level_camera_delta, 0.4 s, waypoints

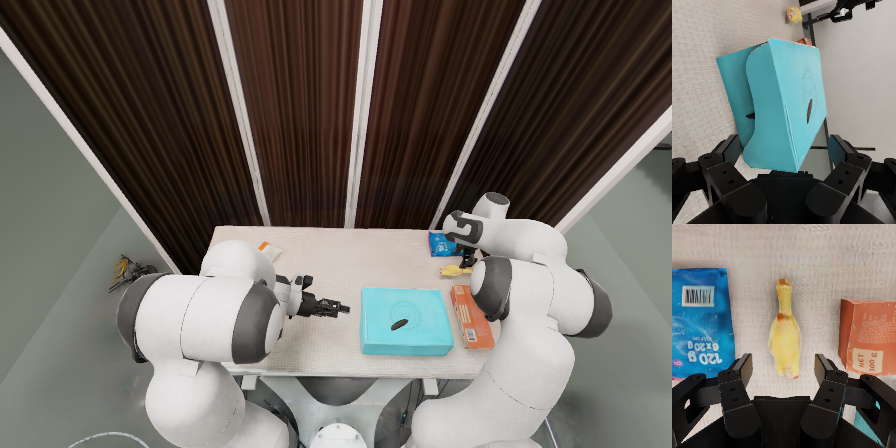R 514 948 643, 1 100 0, 2 0 -100, 60. L 49 925 406, 91 41 -2, 40 -89 -21, 85. Camera 1060, 3 76 65, 100 -3 0

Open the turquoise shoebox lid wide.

R499470499500500501501 L509507500495498496500
